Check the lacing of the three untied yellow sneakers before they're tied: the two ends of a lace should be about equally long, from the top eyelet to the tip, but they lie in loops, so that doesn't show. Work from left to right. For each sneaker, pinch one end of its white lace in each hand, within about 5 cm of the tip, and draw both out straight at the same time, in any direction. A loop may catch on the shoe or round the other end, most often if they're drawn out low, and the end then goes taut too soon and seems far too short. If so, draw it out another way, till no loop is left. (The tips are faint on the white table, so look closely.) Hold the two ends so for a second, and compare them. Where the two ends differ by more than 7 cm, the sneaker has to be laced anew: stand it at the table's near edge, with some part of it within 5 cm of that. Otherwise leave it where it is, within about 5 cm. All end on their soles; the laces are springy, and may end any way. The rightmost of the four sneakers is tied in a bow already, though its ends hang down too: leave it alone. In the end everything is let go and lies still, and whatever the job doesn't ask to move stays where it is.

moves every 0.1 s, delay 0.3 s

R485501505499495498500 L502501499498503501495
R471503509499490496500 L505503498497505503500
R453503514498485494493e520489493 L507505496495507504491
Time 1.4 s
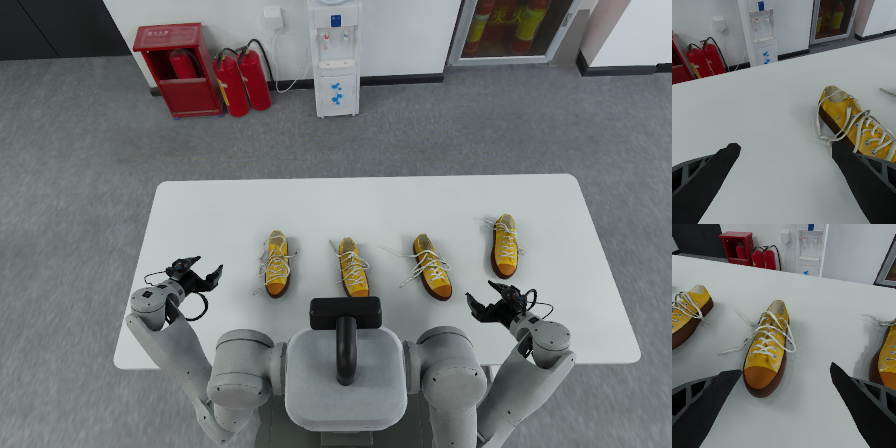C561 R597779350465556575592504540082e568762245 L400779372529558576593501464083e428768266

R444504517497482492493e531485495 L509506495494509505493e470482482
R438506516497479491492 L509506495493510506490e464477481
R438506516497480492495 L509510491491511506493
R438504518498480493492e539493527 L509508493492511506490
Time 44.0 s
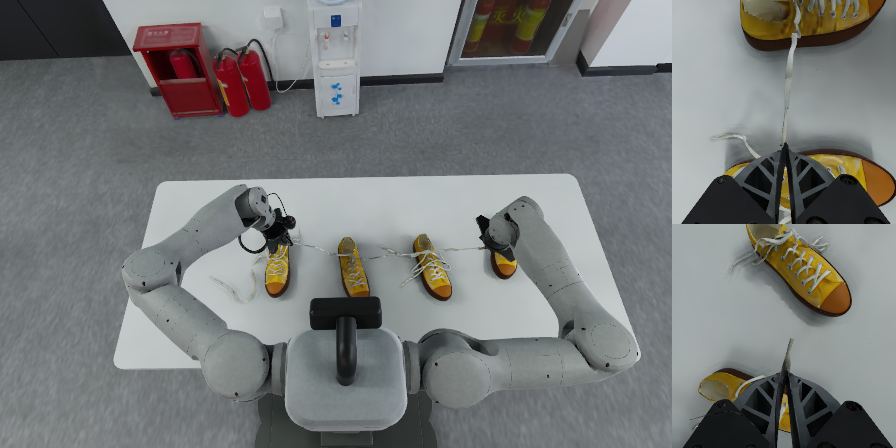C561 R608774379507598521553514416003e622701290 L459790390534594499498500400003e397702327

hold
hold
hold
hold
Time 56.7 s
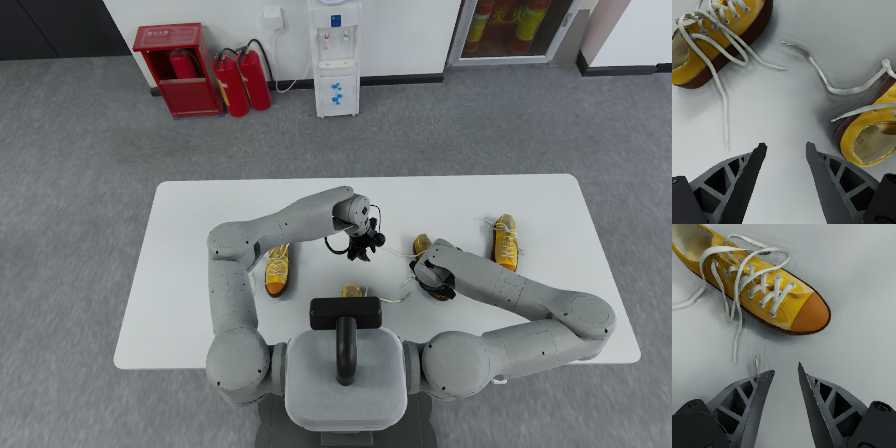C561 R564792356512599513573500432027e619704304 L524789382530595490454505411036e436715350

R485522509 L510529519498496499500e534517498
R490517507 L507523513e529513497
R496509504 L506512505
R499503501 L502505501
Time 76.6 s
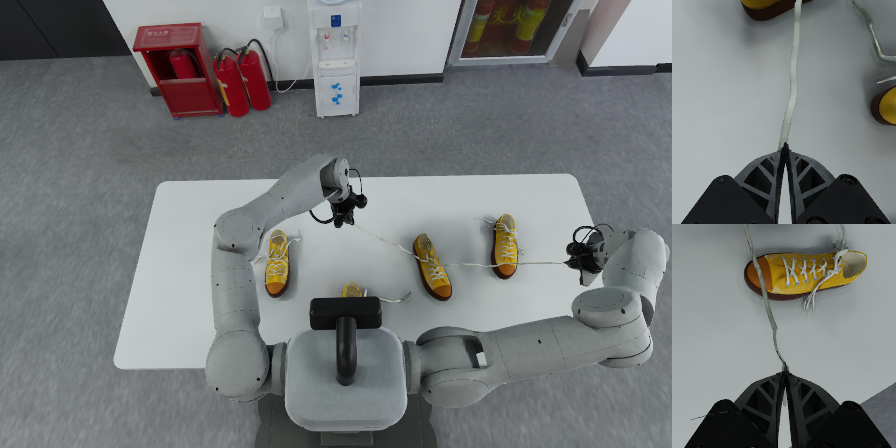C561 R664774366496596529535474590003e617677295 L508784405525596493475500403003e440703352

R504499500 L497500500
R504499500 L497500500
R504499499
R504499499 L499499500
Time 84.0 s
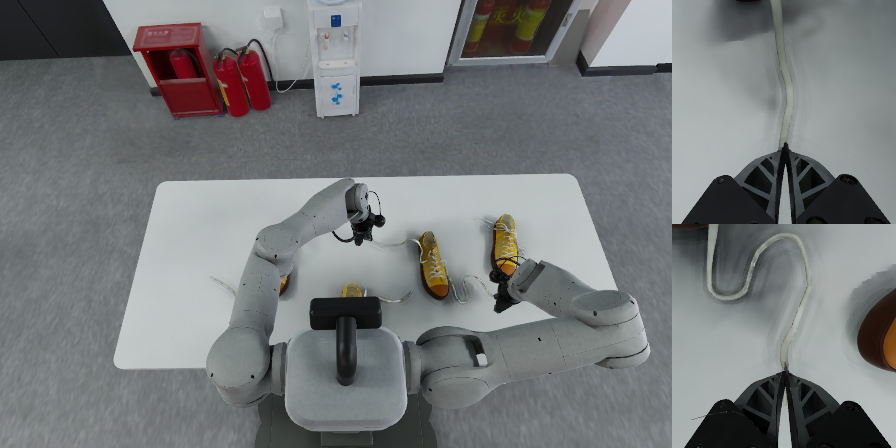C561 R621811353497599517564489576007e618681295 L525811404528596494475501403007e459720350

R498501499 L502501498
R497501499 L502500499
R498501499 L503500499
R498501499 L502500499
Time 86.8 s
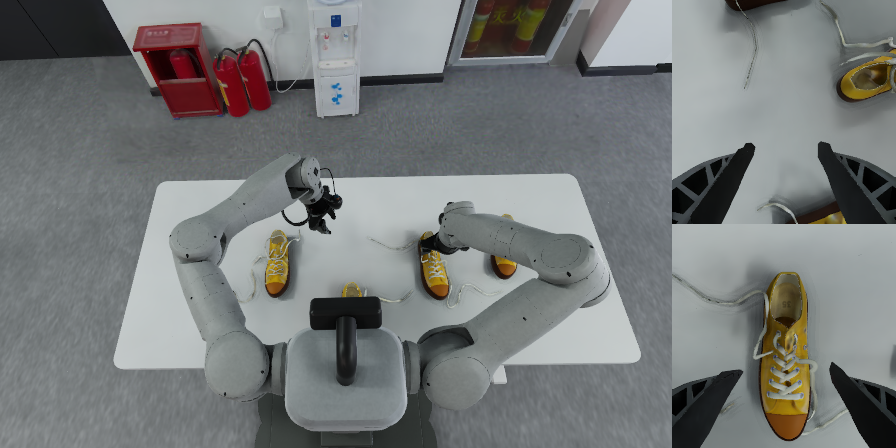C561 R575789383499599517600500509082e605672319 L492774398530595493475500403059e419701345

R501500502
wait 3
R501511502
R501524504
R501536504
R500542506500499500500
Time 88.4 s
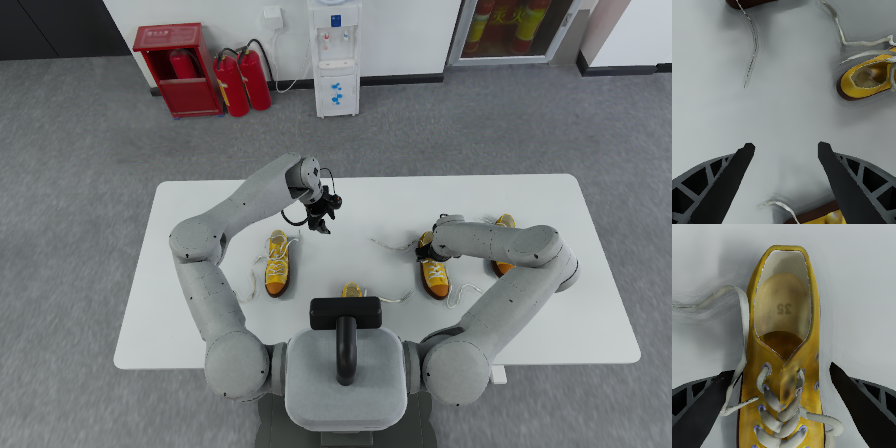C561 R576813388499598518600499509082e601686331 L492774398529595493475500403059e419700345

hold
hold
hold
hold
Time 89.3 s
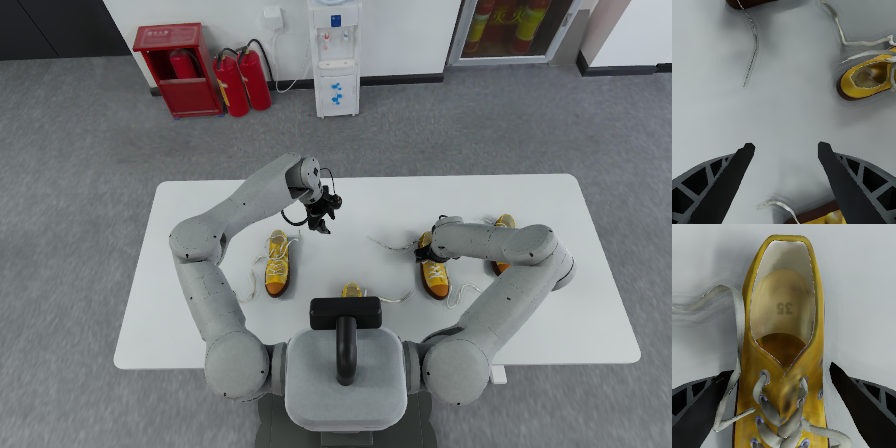C561 R576815388499598518600500510076e600688332 L492774398529595493475500403059e419700345

R501500500499500500481
hold
hold
hold
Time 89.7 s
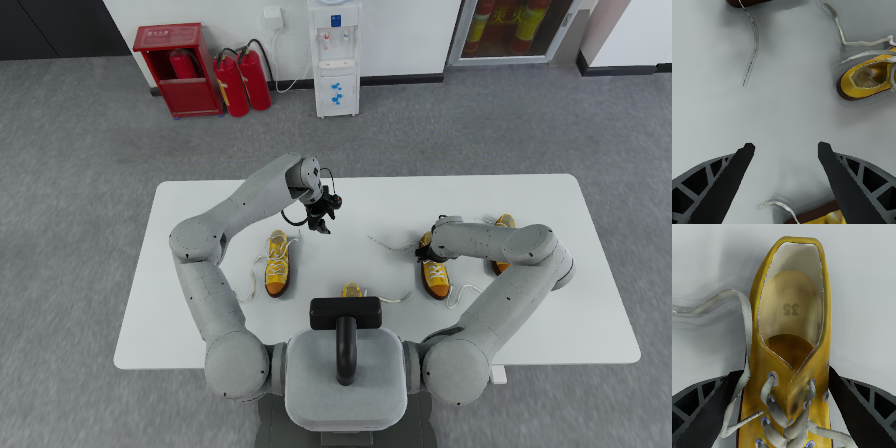C561 R575815388498599517600500510070e600688332 L492774398529595493475500403059e419700345

hold
R501491498
R501482496
R499483477
R498490459
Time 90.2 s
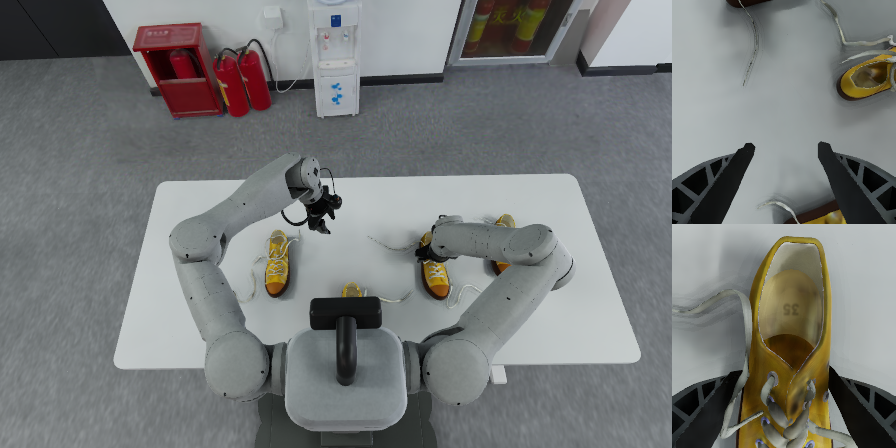C561 R576815388499599517600500510070e600688331 L492774398529595493475500403059e419700345

R498497445e531502461
R497497447e532508456
R496497446
R496497447
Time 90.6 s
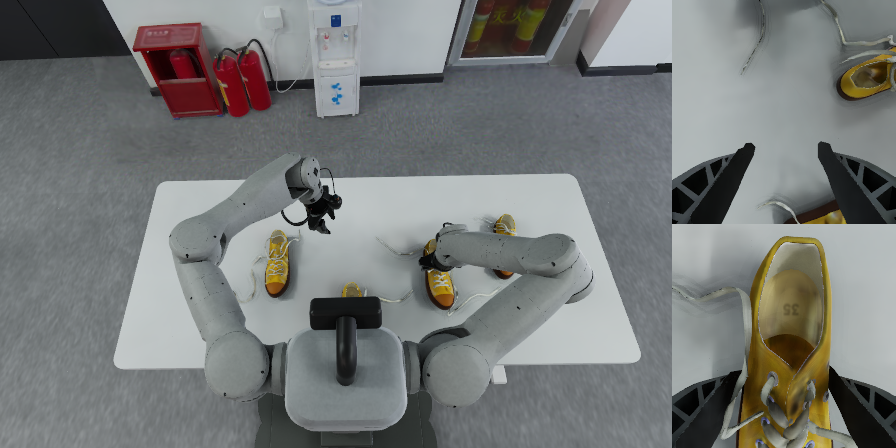C561 R577810376500599517600498509070e607685322 L492774398529595493475500403059e419700345

R496499450
R496501453e514507460
R496506472e508508477
R496510489
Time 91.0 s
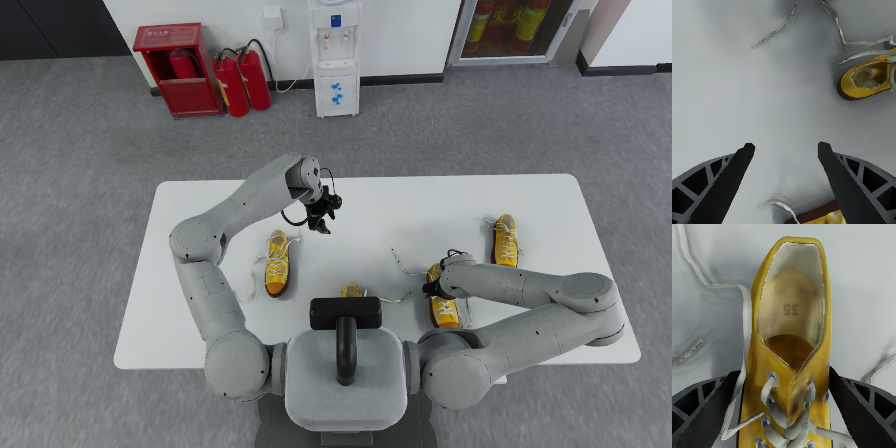C561 R578810354500599517600498510070e617689305 L492774398529595493475500403059e419700345

R498509499
R498508499
R498503501
hold
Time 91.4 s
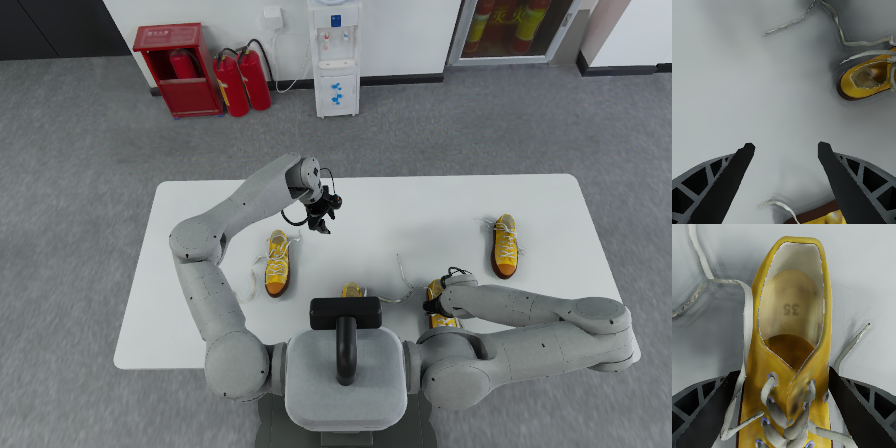C561 R577814344499599517600499510070e620693295 L492774398529595493475500403059e419700345

R498499501
R498499501
R499499501
hold
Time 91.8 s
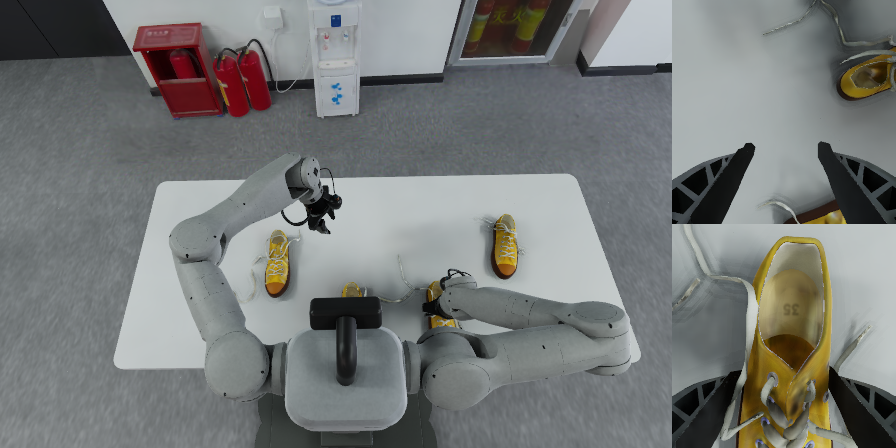C561 R577815343499599517600500510070e621695294 L492774398529595493475500403059e419700345

hold
hold
hold
R499499501501500500507
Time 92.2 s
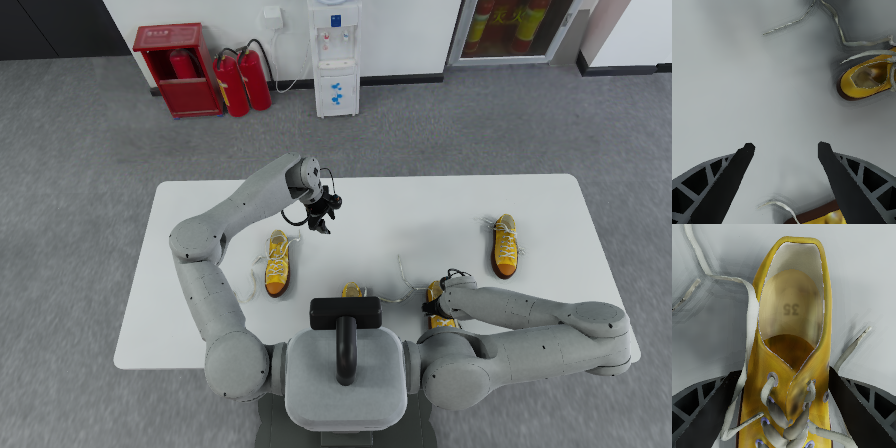C561 R577815344499599517600500509070e621695294 L492774398529595493475500403059e419700345

hold
R500492499500499500514
R500484499500500500513
R501468499500500500508
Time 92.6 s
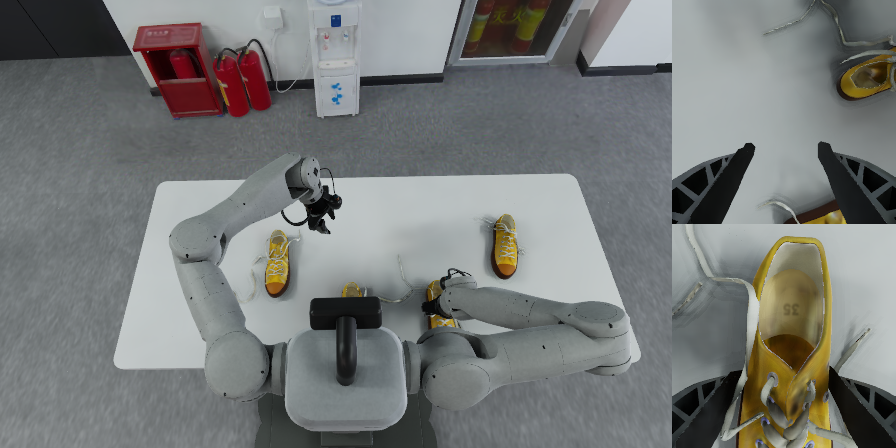C561 R576815344499598517600500509070e621694295 L492774398529595493475500403059e419700345

R501455498
R510450504e472430497
R516452507e469436489
R529459513
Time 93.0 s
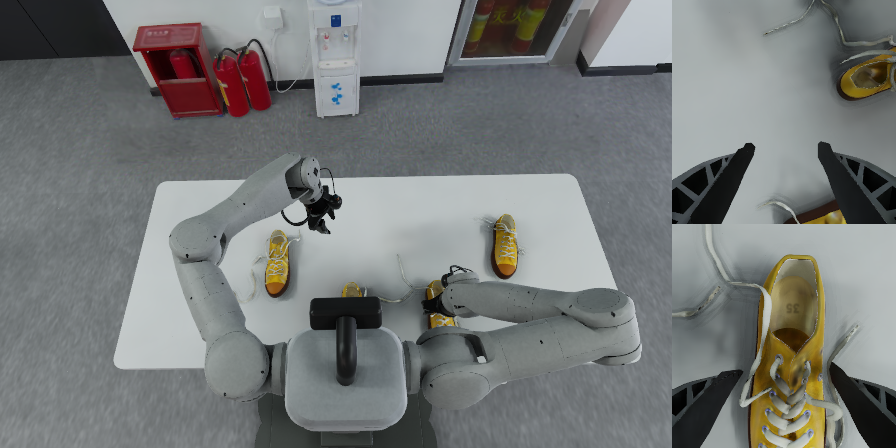C561 R576806343498599516600501510081e617681296 L492774398529595493475500403059e419700345

R535465518
R537470520
R534473518e484481490
R527480514e487486495
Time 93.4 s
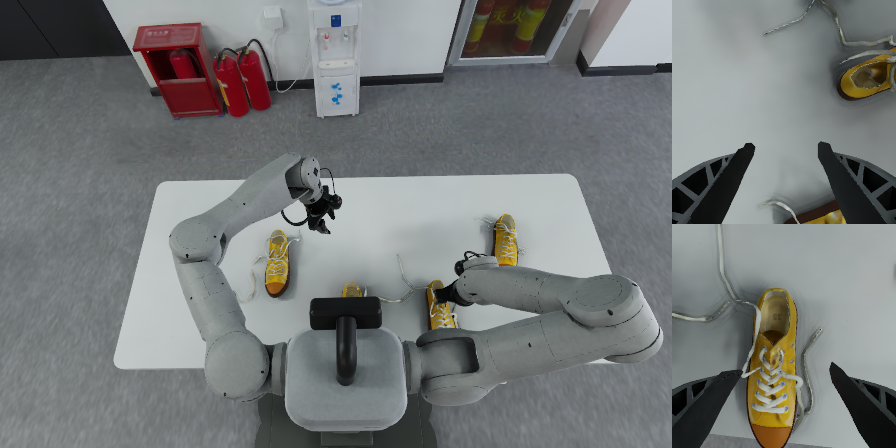C561 R583787346497599516599501511082e606659293 L492774398529595493475500403059e419700345

R522485510
R511493505
R505498502
hold
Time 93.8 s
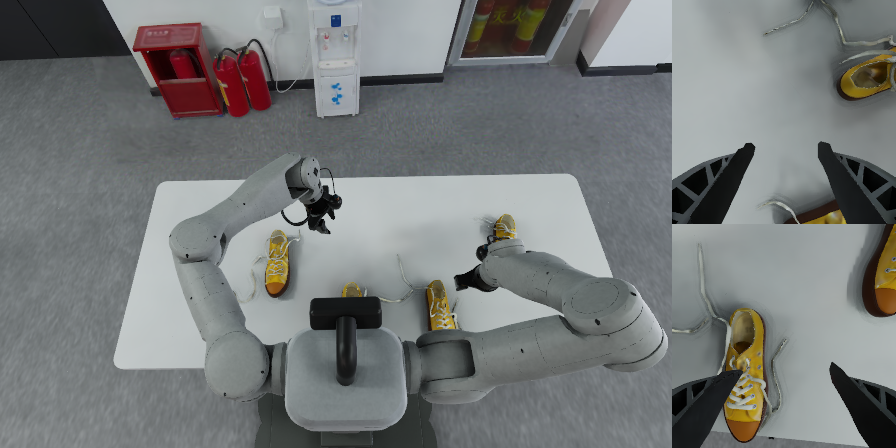C561 R595778351498599517599501510082e601652289 L492774398529595493475500403059e419700345

hold
hold
hold
hold
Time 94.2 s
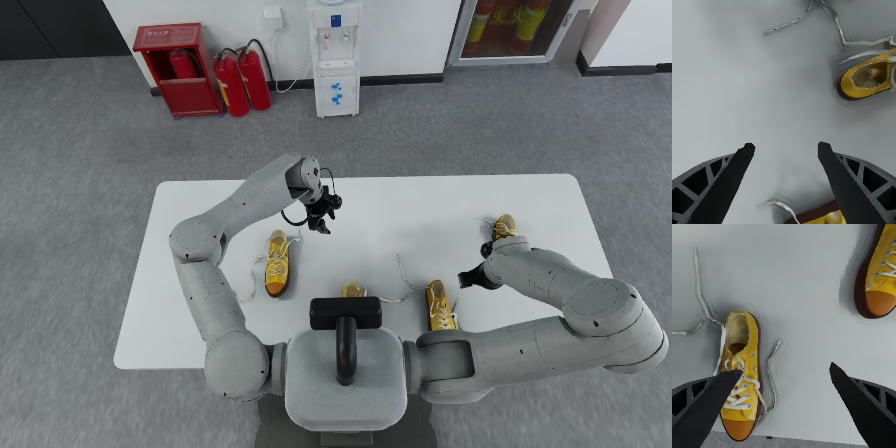C561 R596776352498599517599500510082e601651288 L492774398529595493475500403059e419700345

hold
hold
hold
hold
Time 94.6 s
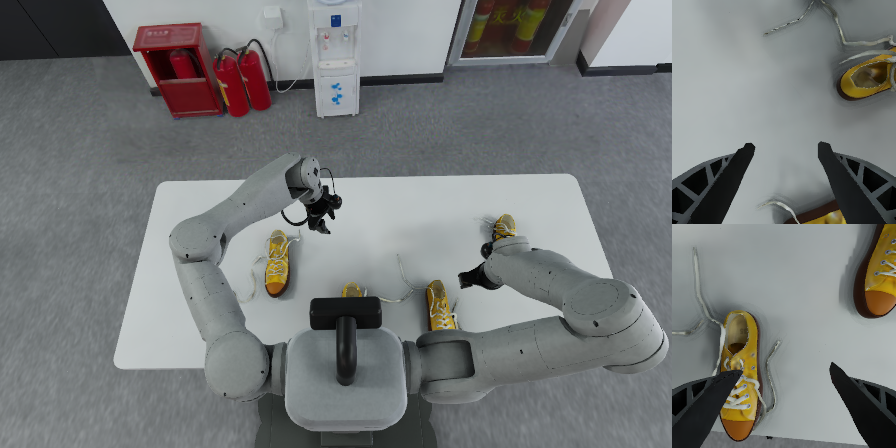C561 R597777352498599517600500510082e601651288 L492774398529595493475500403059e419700345

hold
hold
hold
hold
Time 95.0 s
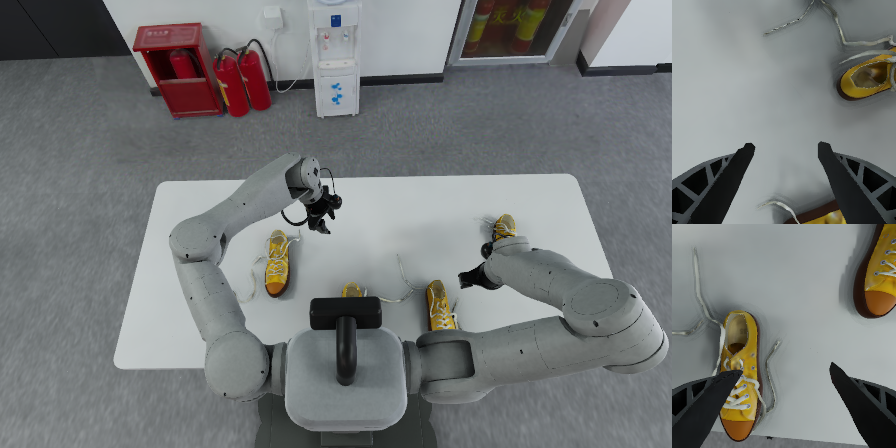C561 R597777352498599517600500510082e601651288 L492774398529595493475500403059e419700345

hold
hold
hold
hold
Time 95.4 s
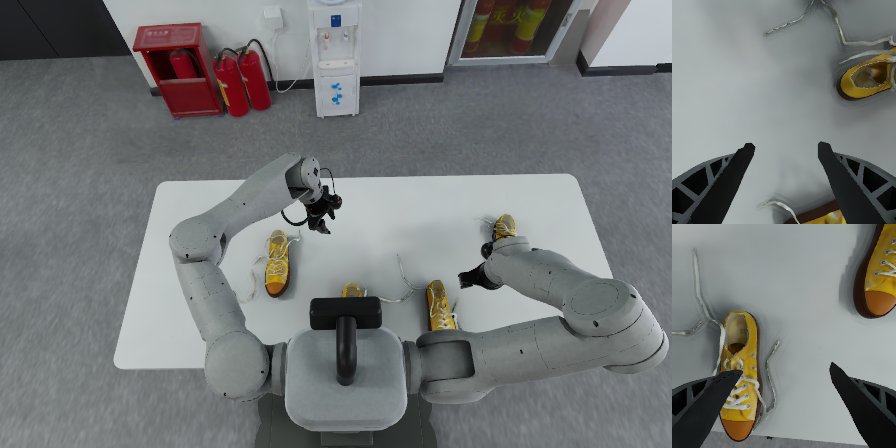C561 R597777352498599517600500510082e601651288 L492774398529595493475500403059e419700345

done
